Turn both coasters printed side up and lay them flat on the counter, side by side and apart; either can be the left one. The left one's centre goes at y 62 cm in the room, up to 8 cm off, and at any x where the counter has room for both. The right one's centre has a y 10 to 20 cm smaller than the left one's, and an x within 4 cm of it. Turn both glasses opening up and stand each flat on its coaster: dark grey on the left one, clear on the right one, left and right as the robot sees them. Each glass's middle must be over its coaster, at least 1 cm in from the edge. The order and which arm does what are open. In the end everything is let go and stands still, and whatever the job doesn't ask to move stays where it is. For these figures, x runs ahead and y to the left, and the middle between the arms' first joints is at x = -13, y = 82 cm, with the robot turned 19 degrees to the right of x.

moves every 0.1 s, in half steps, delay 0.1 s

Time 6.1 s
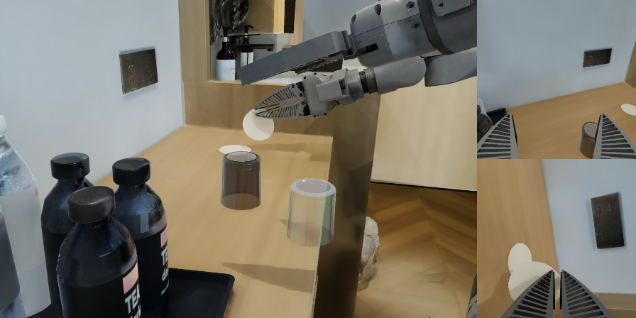C519 R516554487406528518475405518008e676507448 L514517378424538553557501582119e646461286

R516508441534482499493
R516506445534482501493
R516506445534482501493
R518510445534484499493
R518510445534484499493
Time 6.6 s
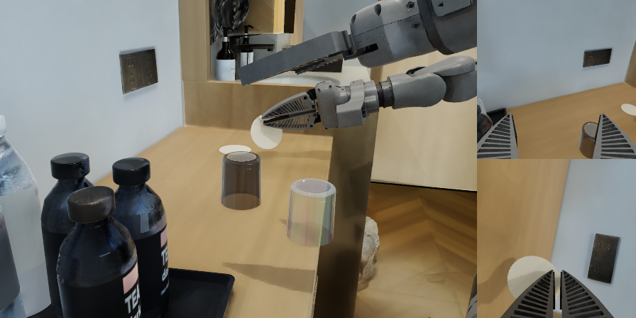C519 R520556472403523511475405483008e681505448 L514517378424538553557501582119e646461286

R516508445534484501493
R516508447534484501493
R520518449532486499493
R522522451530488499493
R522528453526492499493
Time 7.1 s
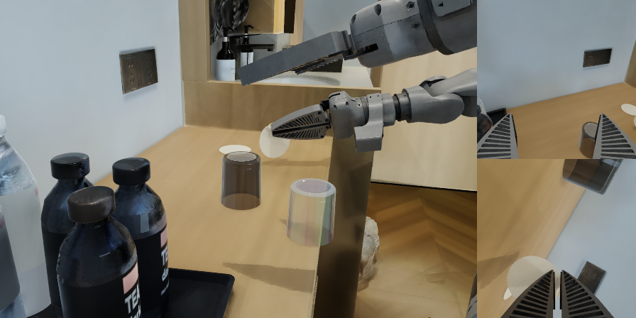C519 R524559459402520505480414452001e685504446 L514517378424538553557501582119e646461286

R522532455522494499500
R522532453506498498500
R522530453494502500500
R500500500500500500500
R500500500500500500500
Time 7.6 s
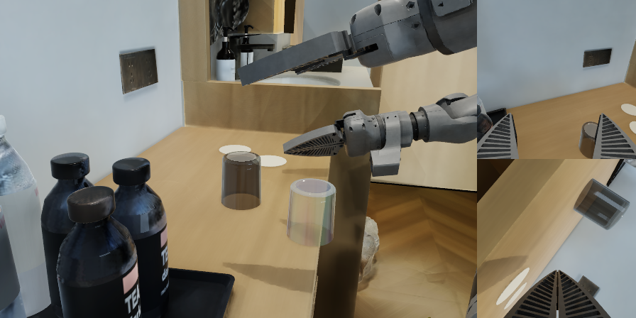C519 R528565451402521505480418446000e686504442 L514517378424538553557501582119e646461286

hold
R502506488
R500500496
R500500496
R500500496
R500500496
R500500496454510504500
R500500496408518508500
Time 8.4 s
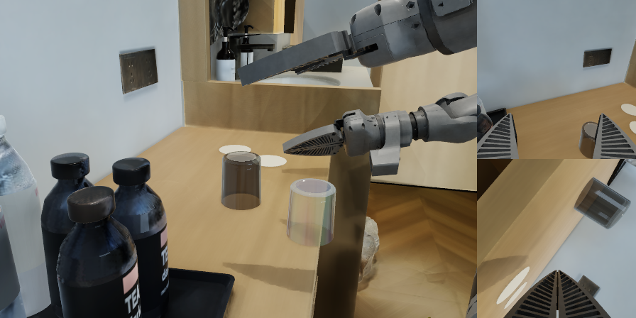C519 R528565451402520506479412458000e686505441 L514517378424538553557501582119e646461286

R500498492394520510500
R500498490394522510500
R500498490394522510500
R500496490392520510500
R500498492392520510500
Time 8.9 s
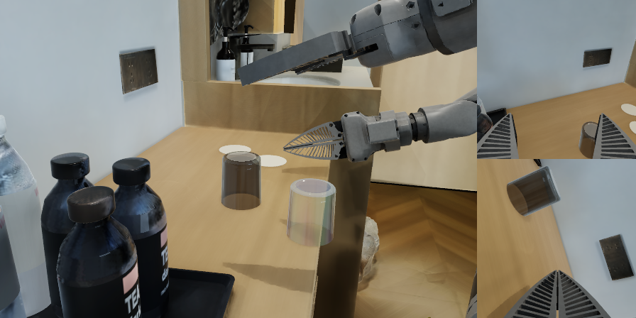C519 R528564451402518507489417555000e687505434 L514517378424538553557501582119e646461286

R500498492394522510500
R512498512426518503532
R525496533460510494532
R530496545470508491523
R532500545470508489505
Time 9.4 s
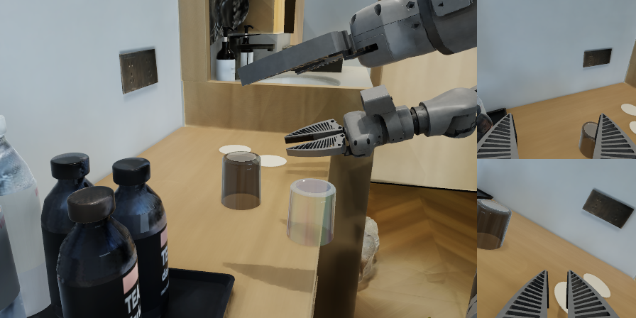C519 R531562457403523510501464593030e688505429 L514517378424538553557501582119e646461286

R534500545470508489500
R534500543472508489500
R521502523484504493500
R517502521486504495500
R519498529480506495500
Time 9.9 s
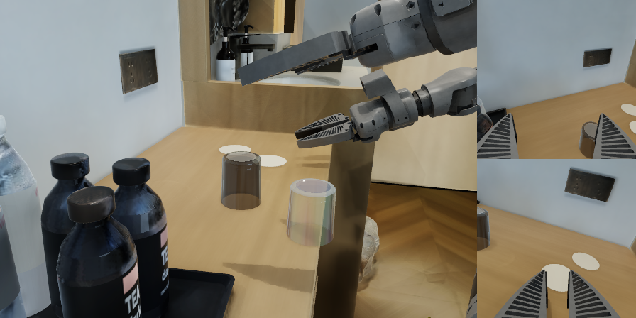C519 R537562466406532510504482598031e692503431 L514517378424538553557501582119e646461286

R519498529482506493500
R512500512490502496500
R510500510492500498500
R509498516490502498500
R509498516492502496500
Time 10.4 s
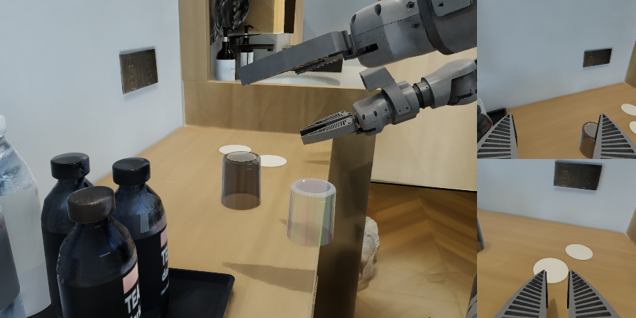C519 R541562472407536509507493600031e693502432 L514517378424538553557501582119e646461286

R508498510492502498500
R508498510494502498500
R506500508494502498500
R506498508494502498500
R506498510494502498500
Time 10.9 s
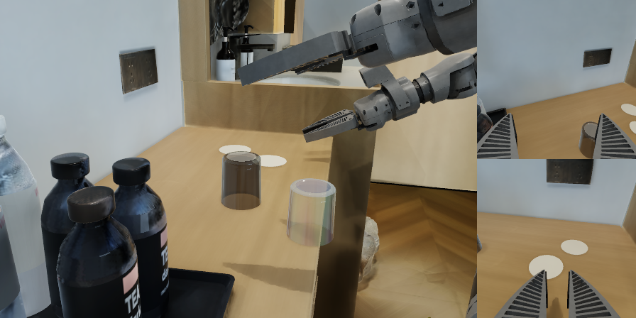C519 R543562475408539509510499600031e694502433 L514517378424538553557501582119e646461286

R504498506
R502498502
hold
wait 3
R480508503
R460516504
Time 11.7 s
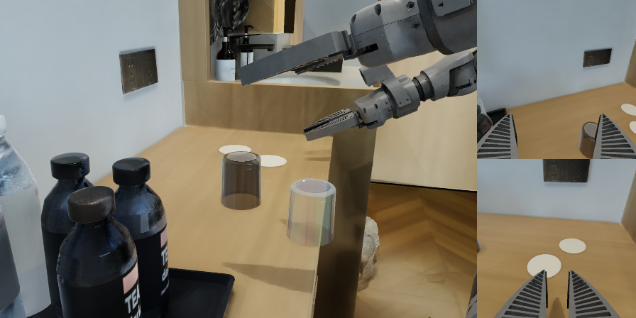C519 R542562476409540509510501599031e692503433 L514517378424538553557501582119e646461286

R448518504
R446516508
R446516510
R446516510
R448516510
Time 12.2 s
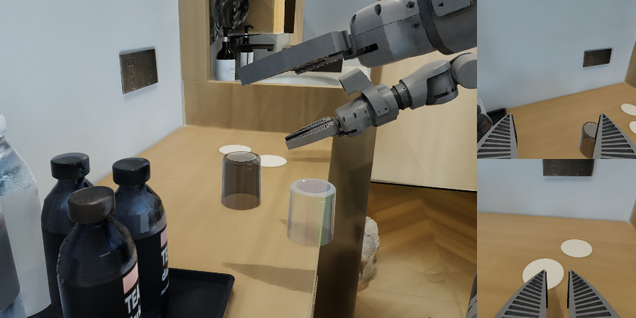C519 R530568476409540508510502600031e682507435 L514517378424538553557501582119e646461286

R450518508
R462520506
R470520507
R482516505
R490508502
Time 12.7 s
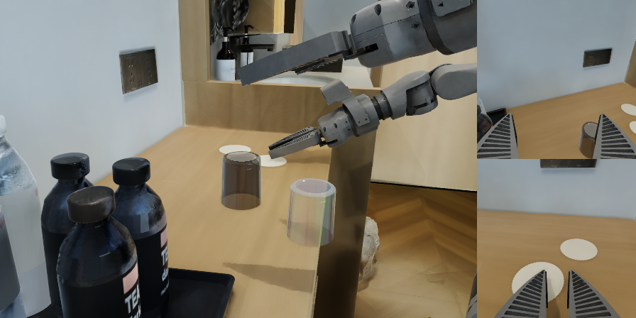C519 R523573477409540509510502599031e673510435 L514517378424538553557501582119e646461286

R496506498500500500469
R498506498500498500469
R502508500500500500487
R502506500500500500492
R502506500500500498492
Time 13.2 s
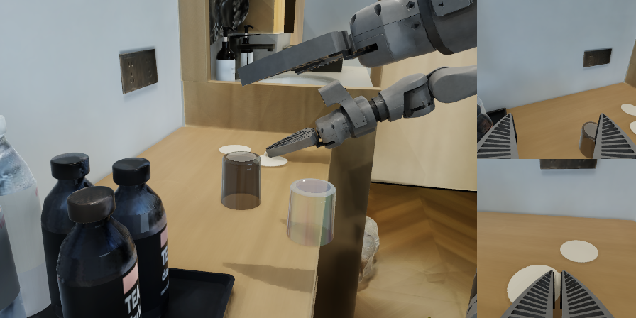C519 R522573477408539508510502599009e673510436 L514517378424538553557501582119e646461286

R502506500500500498492
R510472496504498498492
R520438493508496500492
R521422487520492503492
R521426479528488501492
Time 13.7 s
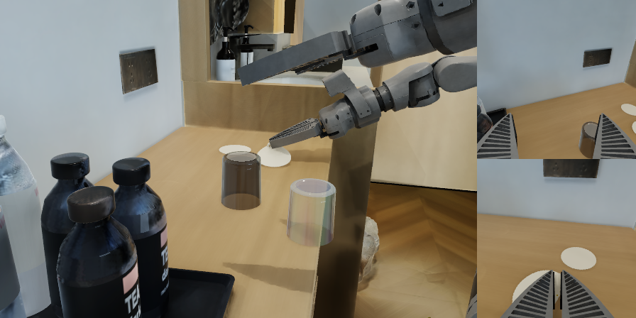C519 R524565476408539508508497600009e677509436 L514517378424538553557501582119e646461286

R519428475532486501492
R519426477532486501492
R511456486518492501492
R504486496506498500492
hold
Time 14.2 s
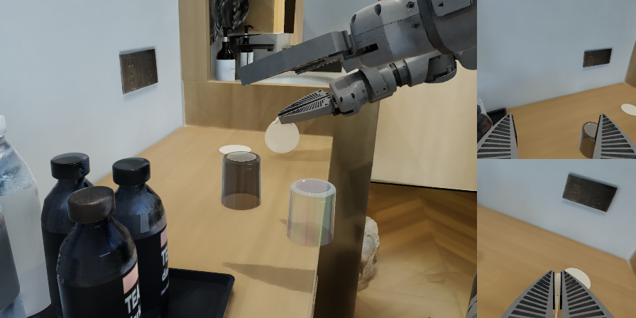C519 R528551471407537508499476597009e686505439 L514517378424538553557501582119e646461286

hold
hold
hold
hold
hold
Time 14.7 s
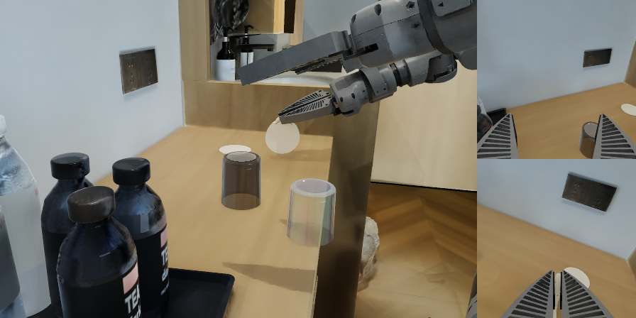C519 R528551472407537508499476597009e686505439 L514517378424538553557501582119e646461286

hold
hold
hold
hold
hold
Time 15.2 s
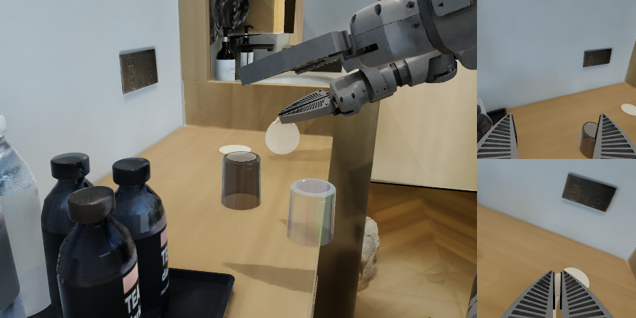C519 R528551472407537508499476597009e686505439 L514517378424538553557501582119e646461286

hold
hold
hold
hold
hold
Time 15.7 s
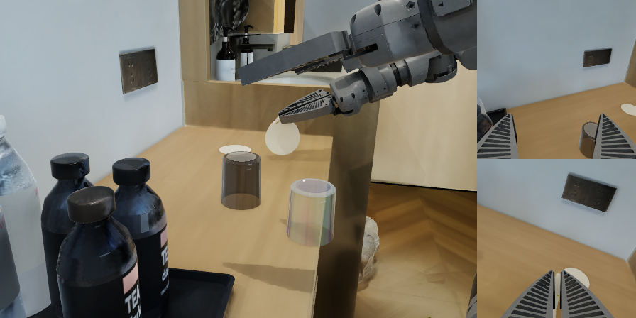C519 R528551472407537508499476597009e686505439 L514517378424538553557501582119e646461286

hold
hold
hold
hold
hold
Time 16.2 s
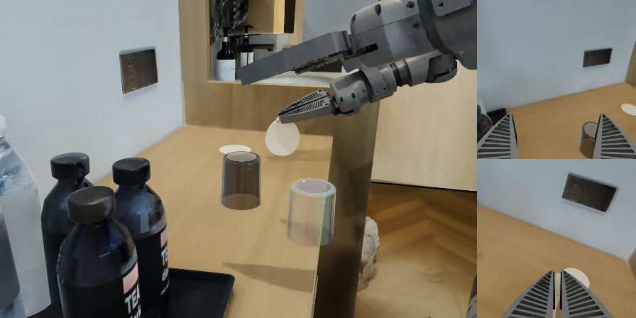C519 R528551471407537508499476597009e686505439 L514517378424538553557501582119e646461286

hold
hold
hold
hold
hold
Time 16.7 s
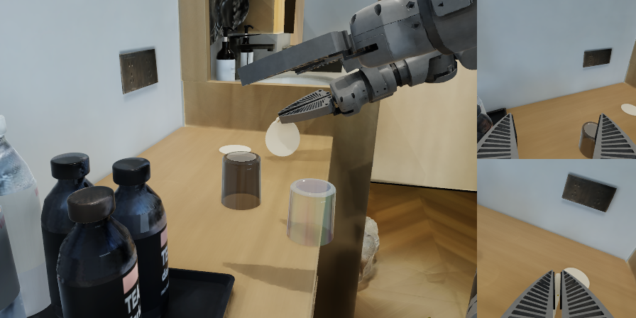C519 R528551471407537508499476597009e686505439 L514517378424538553557501582119e646461286

hold
hold
hold
hold
hold
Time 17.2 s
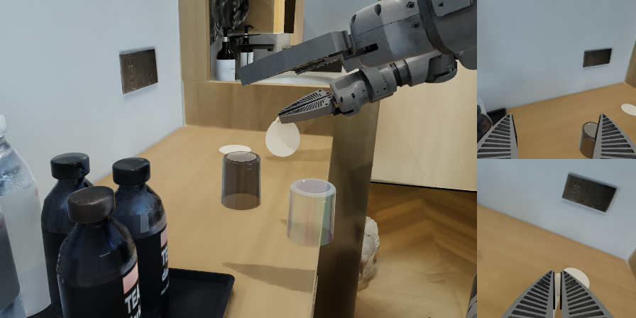C519 R528551471407537508499476597009e687504441 L514517378424538553557501582119e646461286

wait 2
R500500500542482498493
R500500500586464493493
R500498504602456492493
R500496508602456492493
R498496510602456492493
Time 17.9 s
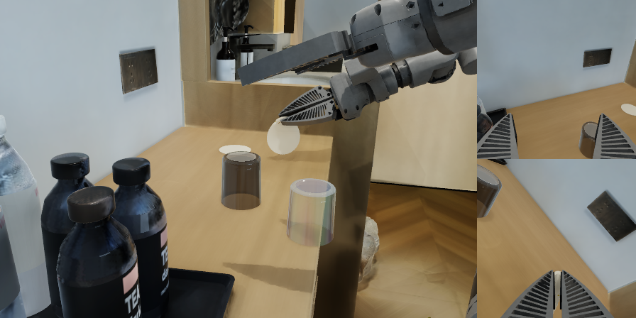C519 R528553470407536506476428565008e689500451 L514517378424538553557501582119e646461286

R498496512602456492493
R492498506574472499493
R488504496546486506493
R486506487534492511493
R485506485534492511493
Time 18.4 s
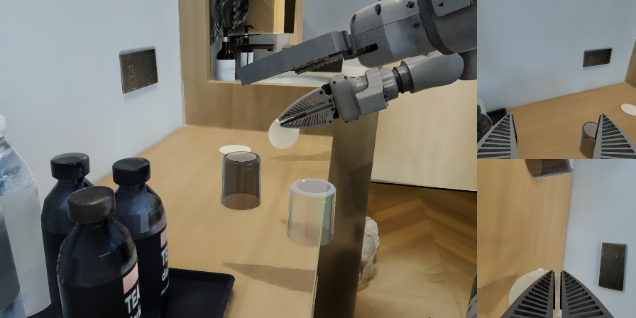C519 R527555467405532505467406494008e688496461 L514517378424538553557501582119e646461286

R485508485534492509493
R485506485534492509493
R487508483534492509493
R489510482534492509493
R497516476534492507493
